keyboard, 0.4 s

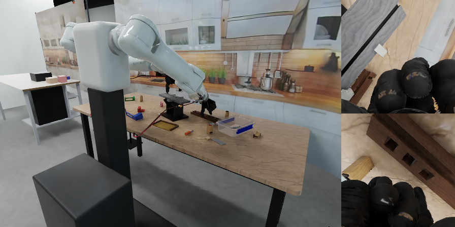R 264 459 1239, 0 100 -1, -77 -1 -63, 63, tips -28 -113 197, -27 -191 196, 6 -121 123, 17 -127 123, 27 -118 106. L 1 289 1297, -21 93 30, 85 2 53, 83, tips -40 92 196, -36 190 200, 3 115 136, 20 117 137, 33 114 113. Camera 485, 0 34 94, 100 0 0

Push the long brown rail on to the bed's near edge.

R> f11 w1 x2
